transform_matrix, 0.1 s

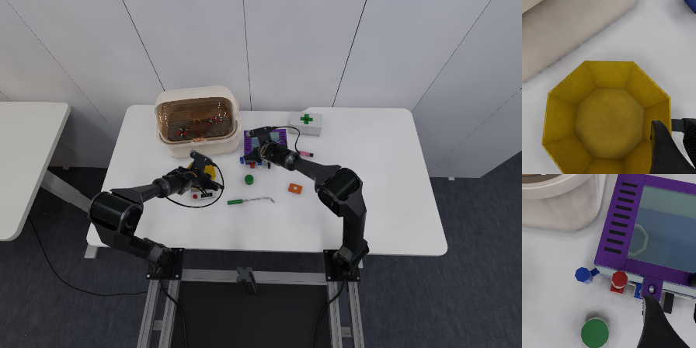R 394 -27 147, 51 18 -84, 30 -95 -2, 31. L 306 189 113, 51 -19 -84, -45 -89 -7, 17. Camera -175 -42 1079, 45 2 -89, 1 -100 -2
right matrix: 0.803 0.300 0.515 0.394 0.242 -0.954 0.179 -0.027 0.545 -0.020 -0.838 0.147; gripper: 0.031
left matrix: 0.736 -0.446 0.510 0.306 -0.413 -0.892 -0.185 0.189 0.537 -0.074 -0.840 0.113; gripper: 0.017

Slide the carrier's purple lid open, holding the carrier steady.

right matrix: 0.699 0.511 0.501 0.403 0.396 -0.859 0.325 -0.055 0.596 -0.029 -0.802 0.161; gripper: 0.032
left matrix: 0.635 -0.544 0.549 0.339 -0.466 -0.836 -0.290 0.141 0.616 -0.072 -0.784 0.110; gripper: 0.022
